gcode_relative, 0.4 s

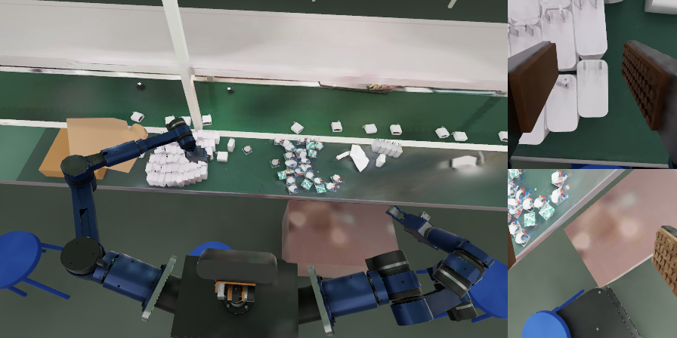R 237 -502 374, 56 1 -83, -52 -78 -36, 75. L 581 251 106, 35 3 -93, 9 -100 0, 38. Camera -125 -29 1229, 52 2 -85, 7 -100 2

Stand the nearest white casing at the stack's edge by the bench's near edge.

T2 G91 G1 X3.2 Y2.1 Z-22.3 A-0.5 B1.6 C0.9 S23.6
